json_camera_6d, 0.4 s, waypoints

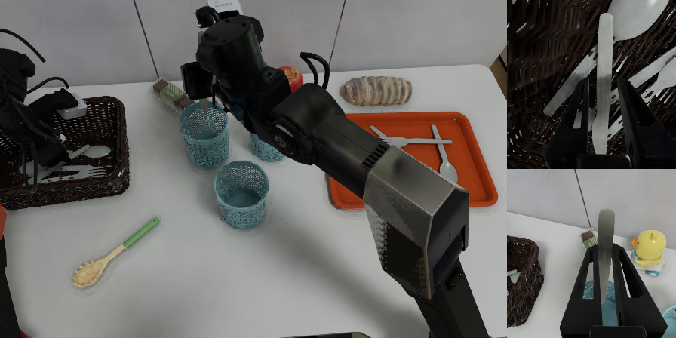R -75 -175 576, -45 -55 71, 90 -29 34, 10. L -375 -29 732, 6 35 94, 67 68 -29, 21. Camera 661, 0 -49 -87
{"right": {"position": [-0.075, -0.175, 0.576], "rotation": [-0.021, -0.783, -0.621, 0.895, -0.291, 0.337], "gripper": 0.010}, "left": {"position": [-0.375, -0.029, 0.732], "rotation": [0.737, -0.646, 0.197, 0.673, 0.679, -0.292], "gripper": 0.021}}

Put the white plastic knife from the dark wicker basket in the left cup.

{"right": {"position": [-0.085, -0.131, 0.652], "rotation": [-0.118, -0.832, -0.542, 0.903, -0.317, 0.291], "gripper": 0.000}, "left": {"position": [-0.377, -0.020, 0.745], "rotation": [0.735, -0.645, 0.210, 0.676, 0.670, -0.307], "gripper": 0.000}}
